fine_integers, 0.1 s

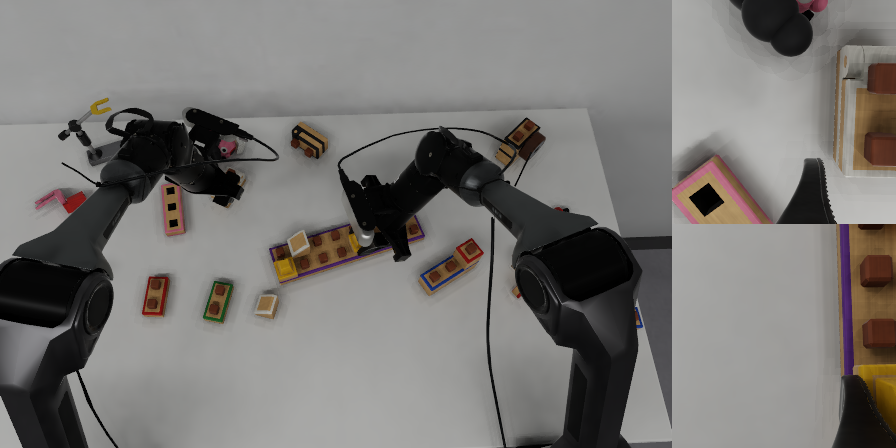R 355 -64 47, -14 48 -87, 96 28 0, 31. L 459 173 60, 23 -13 -96, -49 -87 0, 59. Camera 5 1 853, 43 -3 -90, -6 -100 1
35546,-6355,4667,-16124,-21527,-4251,3080,45941,17312,5983,29459,-7641,4045,5917

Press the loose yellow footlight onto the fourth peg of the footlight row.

35476,-6349,4136,-16117,-21387,-4222,1914,45941,17319,5994,29456,-7636,4050,5840
